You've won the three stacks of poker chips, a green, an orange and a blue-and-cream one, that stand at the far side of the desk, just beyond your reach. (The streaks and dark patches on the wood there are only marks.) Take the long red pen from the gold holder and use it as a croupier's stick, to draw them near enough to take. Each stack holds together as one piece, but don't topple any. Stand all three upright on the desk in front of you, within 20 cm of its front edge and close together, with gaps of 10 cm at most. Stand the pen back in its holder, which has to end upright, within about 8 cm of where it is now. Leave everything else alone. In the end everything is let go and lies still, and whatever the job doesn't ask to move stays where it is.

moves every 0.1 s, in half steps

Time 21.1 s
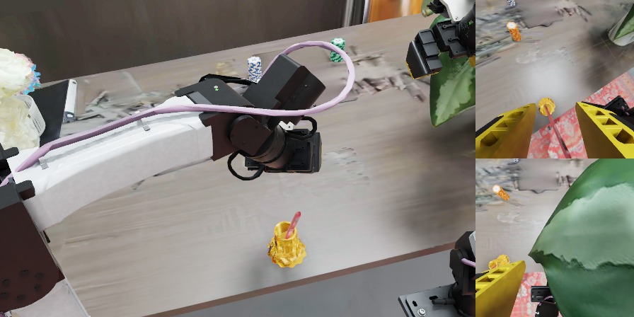C544 R576601399493590543598498520093 L511621374530578555595483473056

R412522503497476485493 L487566644521532506507
R379532493497464483490 L472556639526532504509
R367536485497460481493 L460548635528530505506
R363536468501458480490 L447550629527528507508
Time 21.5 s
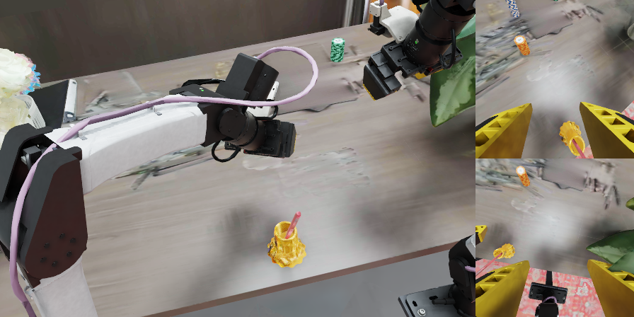C544 R554606396489592538589491546081 L501632397530576558593490465067

R361534457505458481493 L438554625525526508506
R368532440509458481489 L441558620519520509507
R374530431511460482492 L447560617514516511505
R385528417513460484490 L473556617509512508500
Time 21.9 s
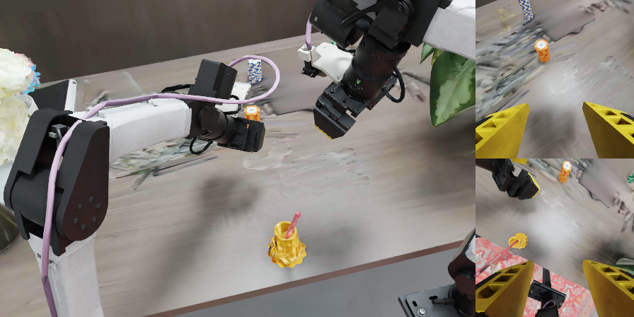C544 R530611382486592537568482571068 L487646417526576560592498462075

R392528408515460486493 L495542621508508503500
R405526394517458487490 L520524619509504497500
R411526385518458489493 L532522607507502497500
R429524384518458491491 L533518579505504497500
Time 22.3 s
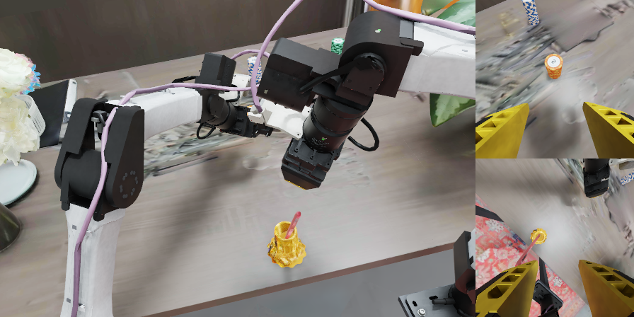C544 R513616361480591537542473587057 L488652437525574562593500462076

R442524388517462493494 L529518554503504496500
R466520417511472494495 L522514534
R480516442507480495500 L519508530503504496500
R492510476505492497500 L515504519
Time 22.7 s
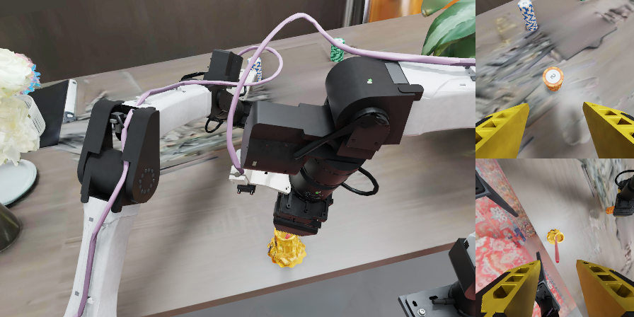C544 R507618345475590536523470592051 L491654443526574563592500462076

R499506496 L509504508
R499504504 L508504503
R499504504 L508502503
R499504504 L508502503
R499504504 L506502503
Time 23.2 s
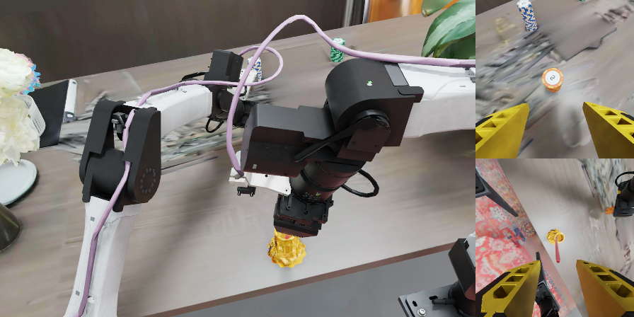C544 R507619345476590537523469592051 L491655444526574562592499462076

R500504502 L506502503
R500504502 L504500503
L504498503
L504496503
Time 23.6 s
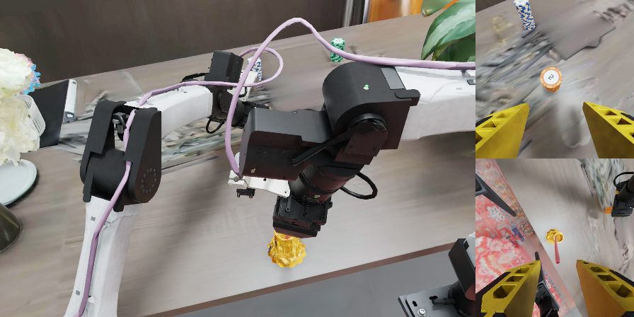C544 R507619345476590538523467592051 L491655443527574562592499461076

L501496504
L502496502
hold
hold
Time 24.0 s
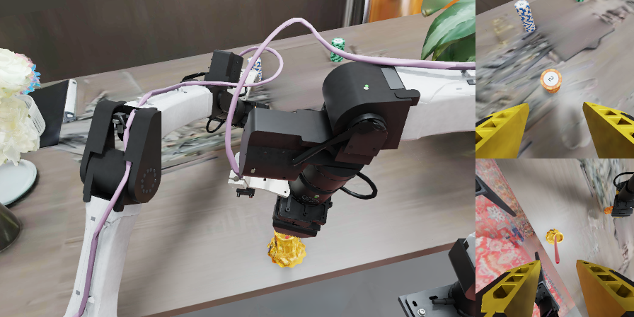C544 R507619345476589538523467592051 L492655444528573562592499460076

hold
hold
R494496499500498510500 L501510506
R488492498501496518500 L500518514500498502500
R499488496501492531500 L503534531
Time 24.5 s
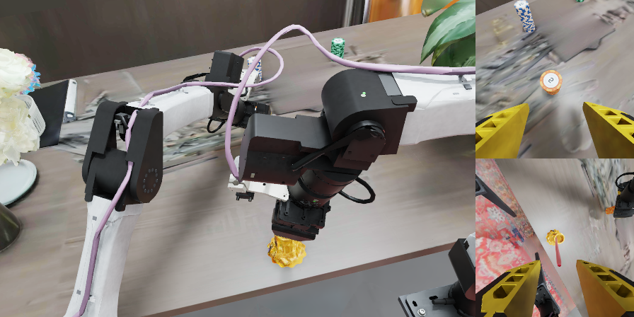C544 R506621345475589538524468592051 L492656445528573563592499460076

R507476495501490543500 L501546543
R513484498503488543500 L502554545500496502494
R508494499503486541500 L501558539498496502494
R492524509501488527492 L505550529498498502492
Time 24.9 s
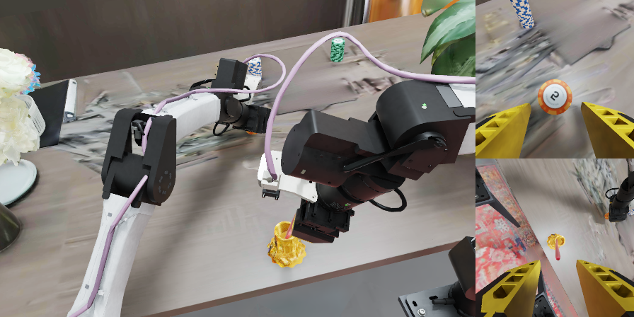C544 R511623345459583538526471592050 L494665453527573563592499461070

R480544519501490516492 L506540523
R476550522501494508489 L503528517
R482548519499496506493 L502520513
R488532512497496504500 L499514504498498502460
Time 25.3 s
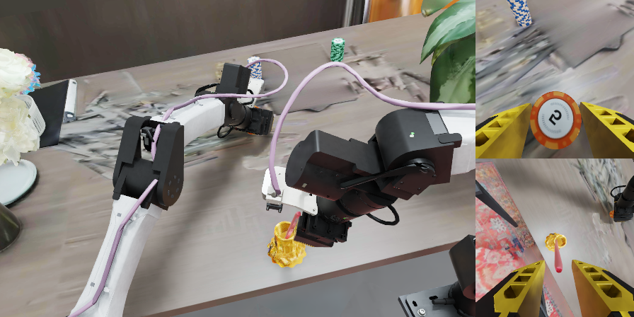C544 R512634349460583538526470592038 L495669456528572564592499461057

R494526509498496502500 L496510499496498501460
R495512503498496502463 L495510495495498503460
R498506500498496500463 L495508495495498503462
R496498497498496502485 L495508495495498503462
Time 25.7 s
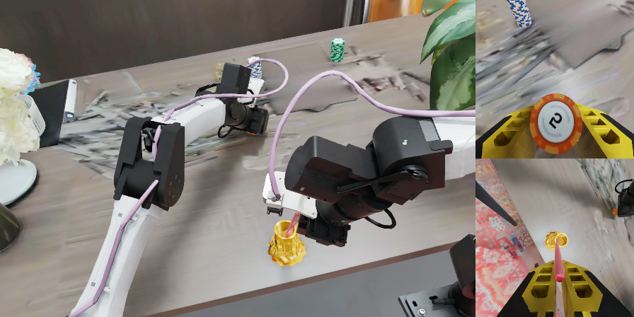C544 R512637350461584538526470592004 L495669457528572564592499461039

R496496499 L495508495496498501462
R496496499 L496494497498498500490
R496496499 L498478498502498500490
R502490498499496506497 L495448493504498499490
R509484495498496510497 L494420489509498497490
R519474493499496516497 L483396456507500497490
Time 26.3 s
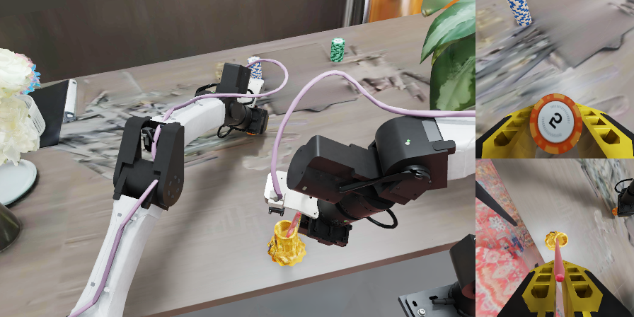C544 R513636350460583538526471592004 L494669455527573563592499461039

R528464493500496520497 L474374426505500497490
R532460491502496525497 L473352400509502497490
R532462491502496525497 L480330393517504493490
R536462492501496527497 L490326381524506490490
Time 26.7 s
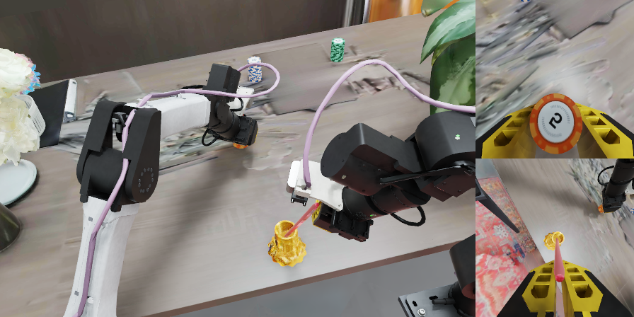C544 R518631349450577539529473592004 L486662435524580555592499461039

R536460492501496529497 L497336376526508488490
R538456490502496533497 L503362365529512487490
R540452491502496535497 L504388359527514486490
R532442489503494543497 L495418355524512488490
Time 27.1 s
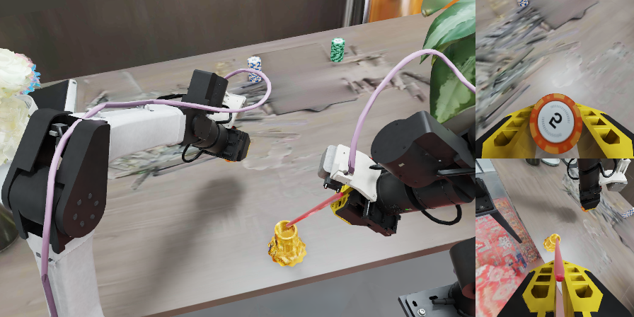C544 R525624349436566540534477591004 L483650409528579555590499456039

R524430490502494549497 L486436358522512488490
R490422512501502551497 L483452365525512486490
R457414537499512551497 L480462369527512484490
R428422585500526545497 L485476398529510483490
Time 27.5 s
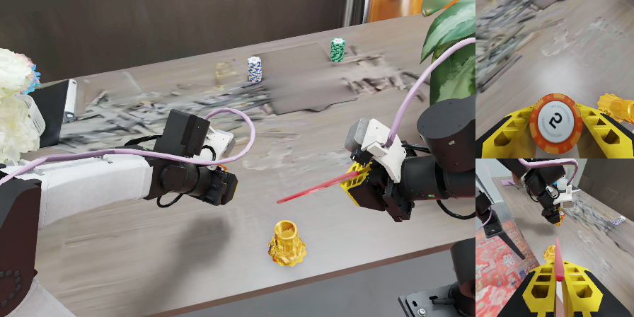C544 R526615353426551544544486589004 L477650383531578554587499451039

R415428617501532541497 L493488422532510481490
R424442645502536535497 L504504464529506483490
R440444656506534534498 L512518490525504484490
R466438661512532535498 L515516505520502489490
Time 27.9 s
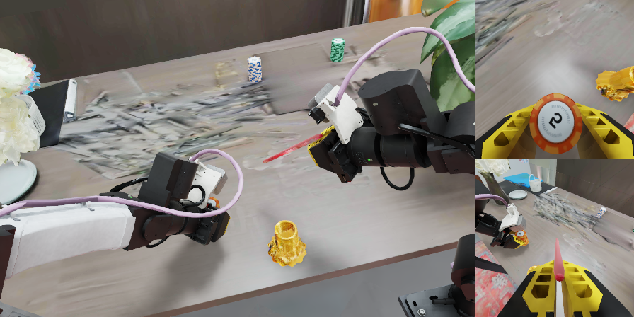C544 R518618378439551561566491574004 L473659372534576555586499449039

R480434663516530535498 L515512509516502491490
R496430664520528534498 L513498506514502492490
R504432665523526532498 L511488506512502492490
R510434664525522531498 L513478508512502492490
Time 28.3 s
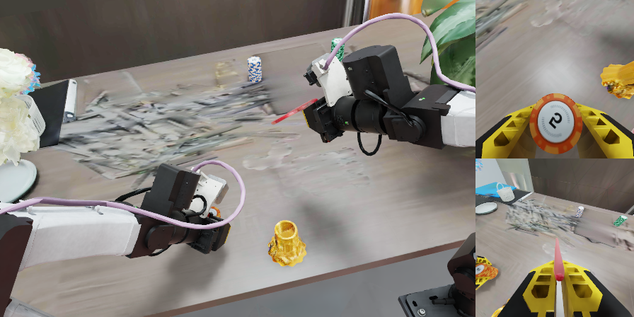C544 R522620405451547573582496557004 L473664371533577554586499448039

R514434665527518529498 L512476510514502492490
R512432664530514528498 L512476510514502492490
R511430666532510526498 L512476510514502492490
R506430665534504526498 L512476510514502492490
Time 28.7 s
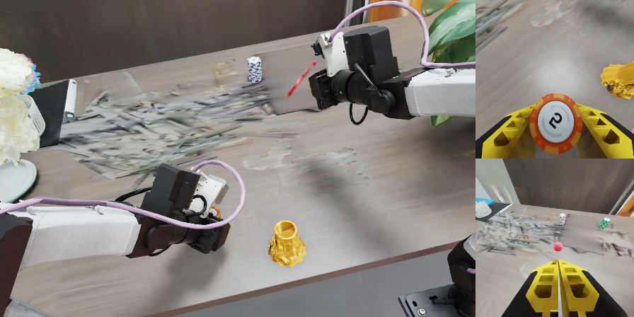C544 R527622433459541582590501544000 L473664371534577554586499448039

R506434665536502525500 L512476510514502492490
R500442664539496523500 L511478508512502492490
R494450663539494521500 L509480506509500493490
R500500500500500500500 L500500500500500500490
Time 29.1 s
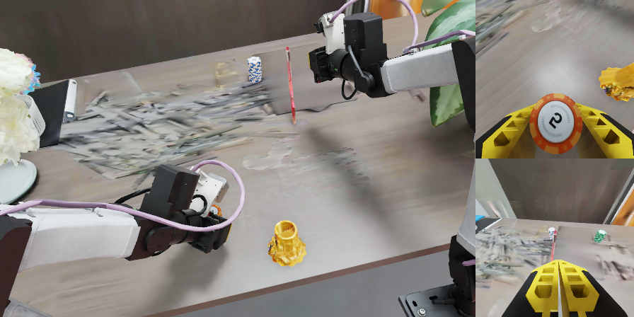C544 R531624458461532587592504540000 L474662372535575556585499448039

R500500500500500500500 L500500500500500500490
R498484479 L498504500
R493456517511498506500 L498504500
R493466515510498504500 L496506499
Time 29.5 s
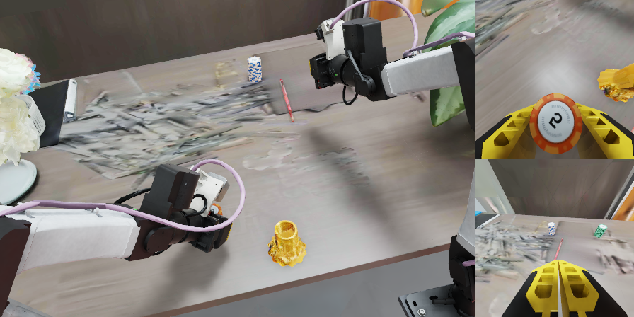C544 R531627455461535585592504540000 L474662372536574557585499448039

R494470513510498504540 L496504499
R496470513510498504540 L496504499
R494470513510498504540 L496504499
R496474511508498503522 L498504500
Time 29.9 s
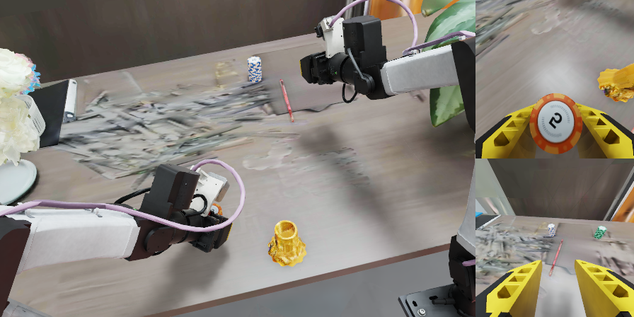C544 R530625456461534586592504540051 L474662372536574557585499448039

R497480508508498503514 L498504498
R497488504 L498504498
R498496502 L498504498
L498504498
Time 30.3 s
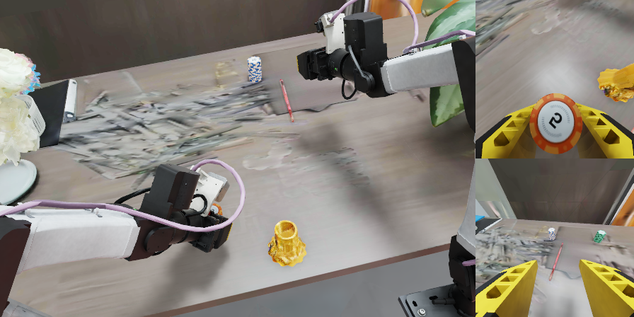C544 R530623457460531586591504541060 L474662372536574557585499448039

L498504498
L498504498
L498504498
L498504498
L498504498
hold
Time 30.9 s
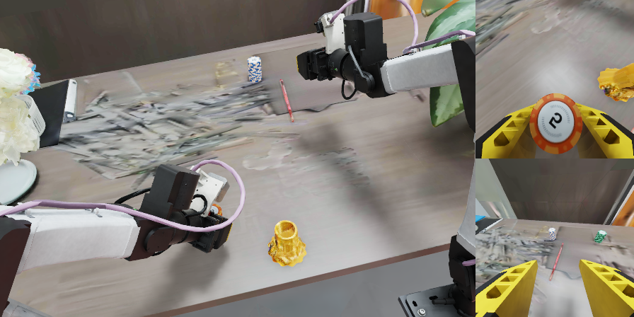C544 R530623457460531586591504541060 L474662372535575556585499448039

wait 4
R506532501484508497500 L507502509505500497490
R511562504468516494500 L513502519511500494490
R508600514447528489495 L513514519509500493490
R507628517431536486495 L511518516509500493490
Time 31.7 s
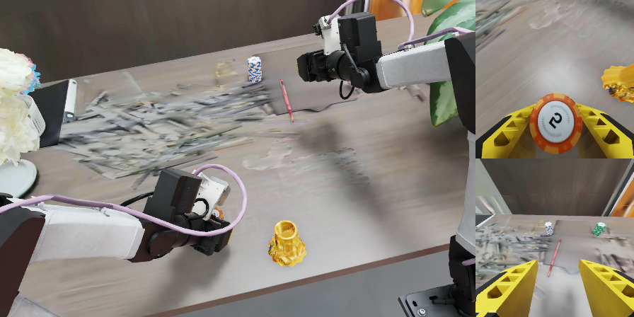C544 R531629460467542584594506534057 L474666372535575556585499448039

R495642517427542479491 L508518512507500497490
R489650506423542474493 L505518505505500497490
R482636499434538472491 L503508505502500498490
R481618495444534472494 L500508498
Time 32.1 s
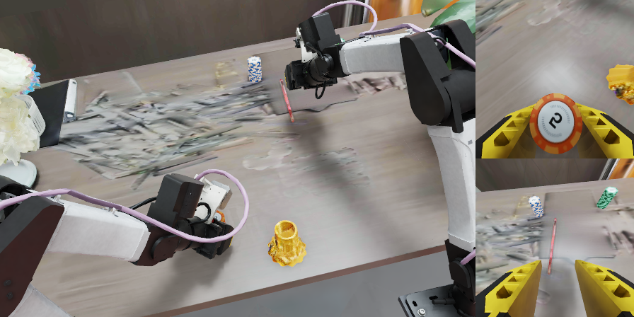C544 R525647467484567572598505517046 L475669373536574557585499448039

R485588491459526477495 L499508496498500500522
R485562491473520483500 L499508496498500502522
R490542490482514487500 L495512491495500503519
R491528494488510490500 L491520484491500507500
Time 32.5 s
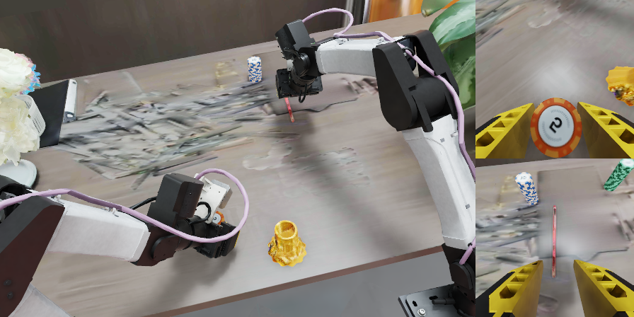C544 R520655470493575565600501510043 L475668373536574557585499448060

R493518495493506493500 L482522466482500511500
R495512493495504495500 L472522452475500514500
R500512488495502495500 L464494439471500517500
R500512488495502495500 L463462435473500516500
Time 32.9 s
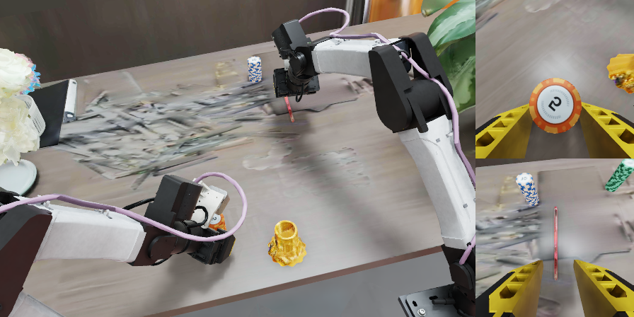C544 R519655470494575566600500509043 L472668368533579552585499448060

R500512488495502495500 L467426444478500512500
R500512488495502495500 L470410448482500511500
R500512488495502495500 L475394459486500508514
R500512490495502495500 L478384464491500507514
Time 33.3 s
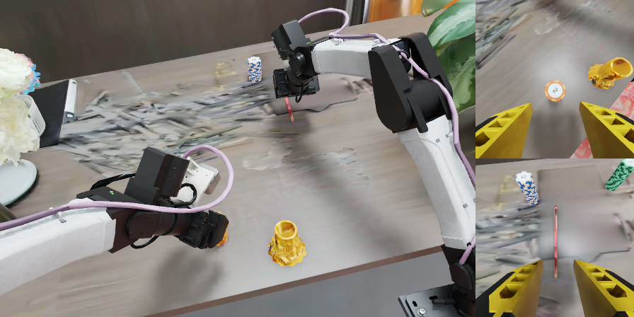C544 R519656470494576565600500509043 L471648366533578553585499448069

R501510492 L491392484500500500512
R503508494 L500406500509500495505
R504504499 L498456498
L495488491
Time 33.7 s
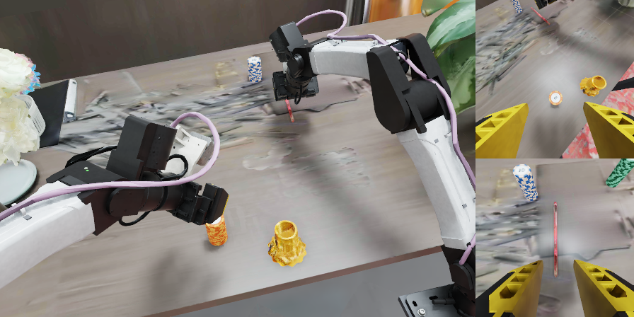C544 R519657469496577564600498509043 L472634368536573558585499448077

L494502487493500503500
L494500489
L496500489
L495498491
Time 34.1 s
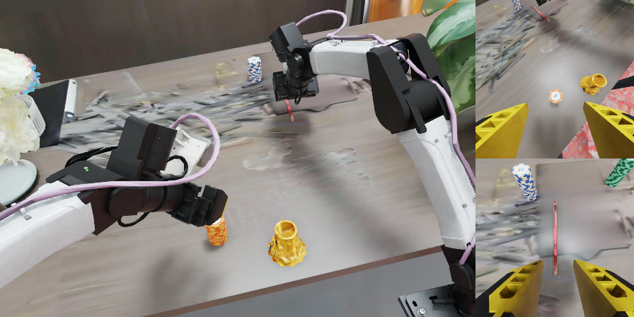C544 R519657469496577564600498509043 L471634367536574557585499448077

L497496493
L499496496
L498496498
hold
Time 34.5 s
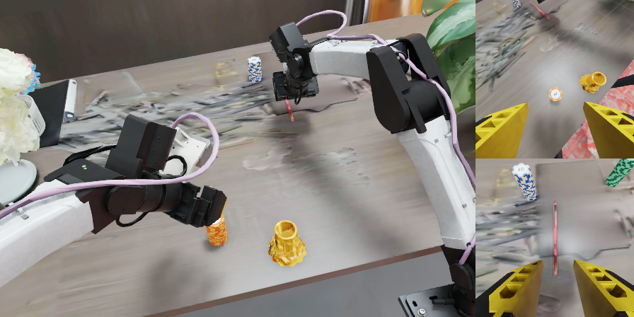C544 R519657469496577564600498509043 L471634366535575556585499448077

hold
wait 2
R494506509506502503500
R491512517509502506500
R490536523509502506500
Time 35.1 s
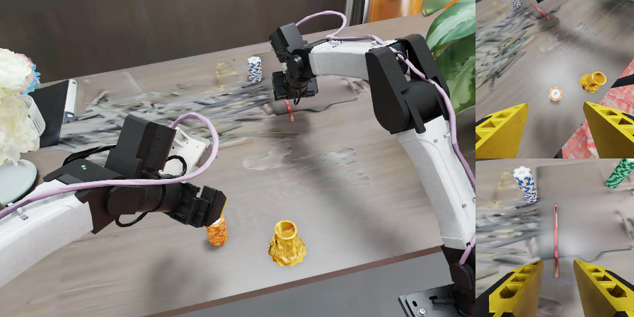C544 R518657470495576565600499508043 L471634366535575556585499448077

R492560523508502503500
R496578513502502500500
R501586504
R505570497496502497500
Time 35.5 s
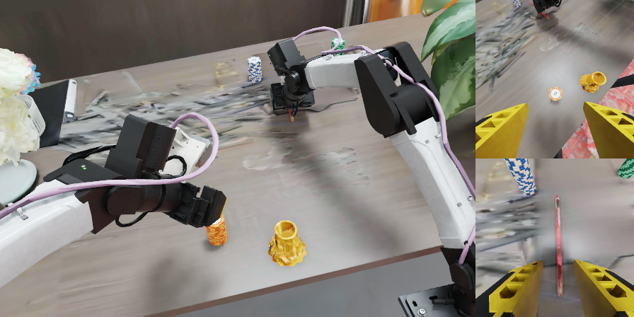C544 R517668472495575565600499508043 L471634366535575556585499448077

R505550495
R503532496500502500500
R505528495500502500500
R505526493498502500460
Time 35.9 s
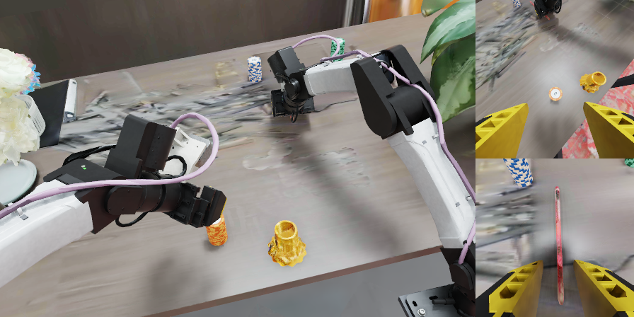C544 R518672472496576565600500507033 L471634366535575556585499448077

R508526491496502497460
R508522491496500497479
R508522491
R506522489
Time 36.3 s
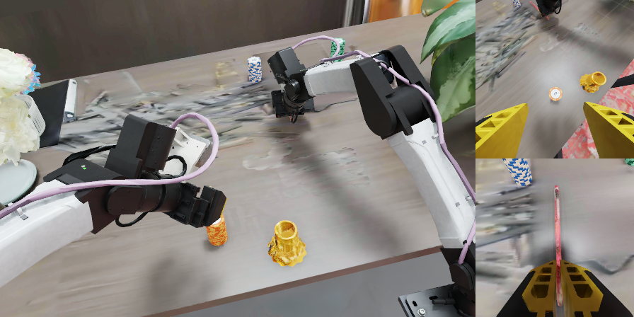C544 R518672472496575565600500507005 L471634366535575556585499448077

R506522489
R506520489
R506520487494500497497
R504506489494500497497
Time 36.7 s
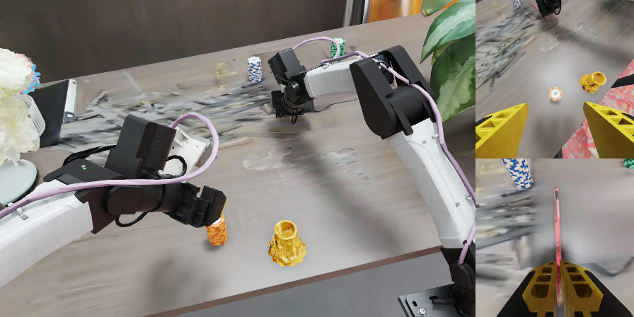C544 R517672473495574567600500507005 L471634366535575556585499448077

R504492490496500499497
R503464494502500502497
R498434500507500505497
R492392509516498511497
R484348520527498517497
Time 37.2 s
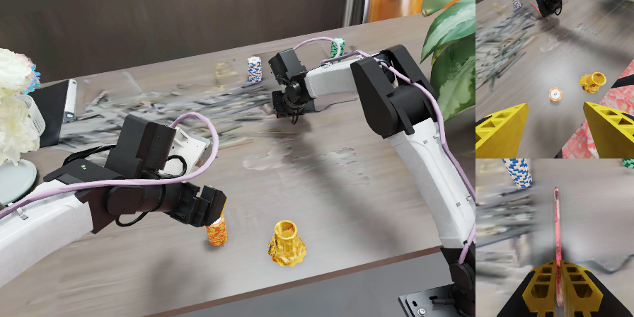C544 R518671472495574567600500507004 L471634366535575556585499448077

R469300527540490525497
R451260536553480534497
R423260525564456540497
R401276511570432541497
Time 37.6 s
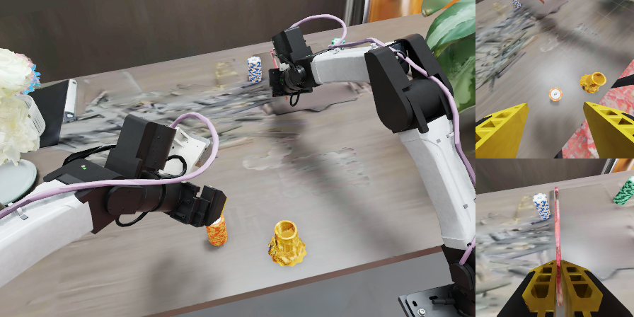C544 R512651474480562576598510518004 L471634366535575556585499448077

R392334467571408533497 L503502496498502498500
R390374434576392528497 L505504493496502497500
R412408399575392521497 L520498491486506487500
R429410384578396520497 L532494493477510480500
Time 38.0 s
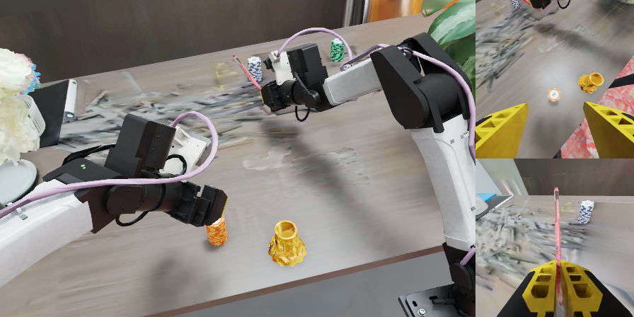C544 R501654461441546566579513560004 L472632366538574555584496446077

R451396372581404522497 L542478515461510465493
R462380368583412525497 L545472534449510455493
R475374364585418525497 L537464557444506448489
R484378361585422525497 L531460564445506444493
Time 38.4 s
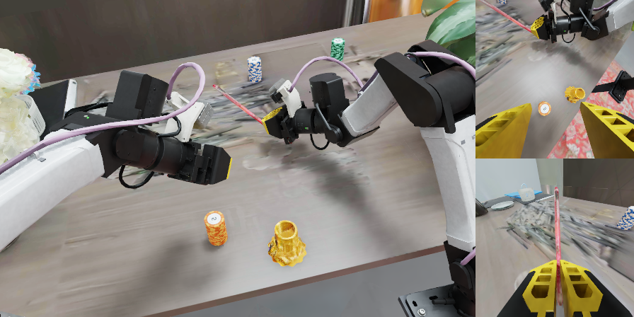C544 R499656438416531544548504588004 L477624378555572542580469449066

R496388361581428524497 L516458572447504442490
R504402359577434524497 L505458578448502440493
R512416374566444520498 L483468584453500443491
R513426389556454518498 L468476588459498446494
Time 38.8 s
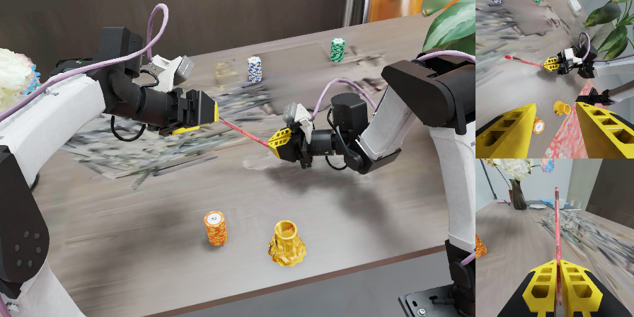C544 R502655416404518523521488597004 L474616397571562534570441460055

R512438429538472513498 L461496572472494465494
R509450461525486510498 L462510556481492480500
R502448488521492510498 L482516521486496489500
R498446500521494510498 L495514503487500494500
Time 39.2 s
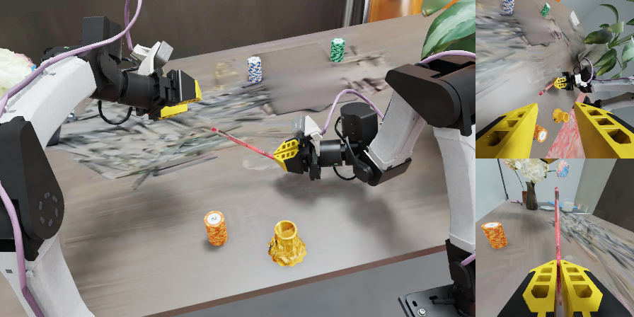C544 R504655409403517517515485598004 L468614408575557535566433466051

R497444504521494510498 L503518492487504494500
R495444503521496510498 L503518492487504494500
R495446503519496507498 L503522492487504494500
R495446503519496507498 L501524492487502496500
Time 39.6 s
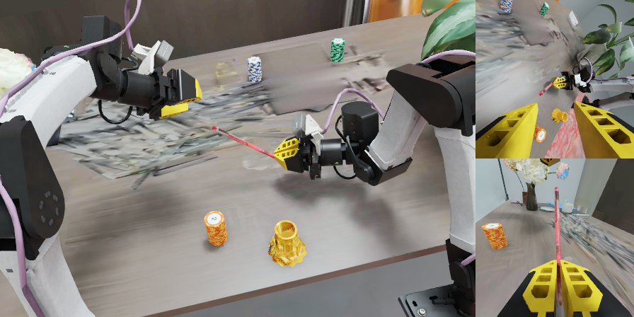C544 R504653409403515518515483597004 L469614408576556534565432467051

R495452503517496507498 L501520494489502496500
R495468503511496506498 L499512494492500497500
R497486506506498503498 L501506496
R499494506 L500504498
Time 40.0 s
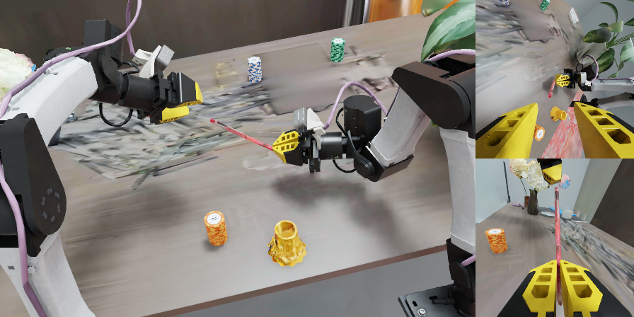C544 R504648409402511516513478597004 L469616407577556532564430469051

R499498506 L500504498
L500504498
L498504498
L500506498
L500504498
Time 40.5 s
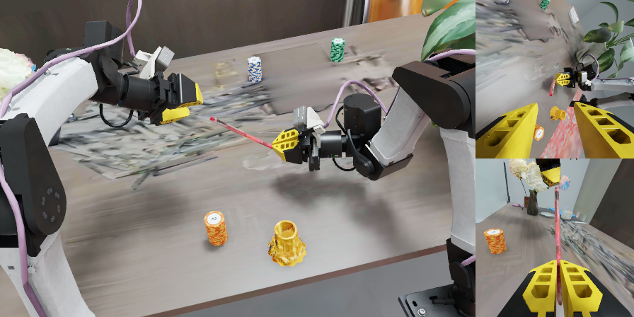C544 R504648409402511516514477596004 L469617407577556531564429470051

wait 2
L500496502
L500496502
hold
L503492515509498497500
L508488526516496493500
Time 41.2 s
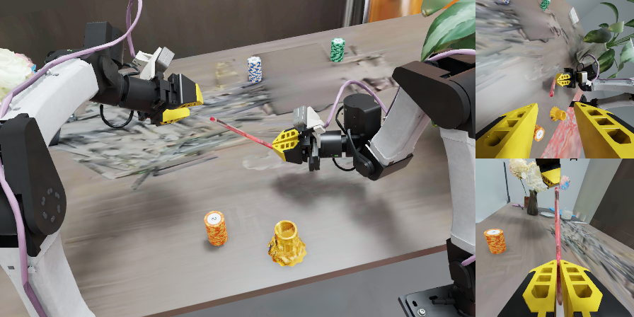C544 R504648409402511516514477596004 L469617408577555532564429470051

L513496529518496489500
L518500525519496485500
L521504520517496487500
L522504516514494488500
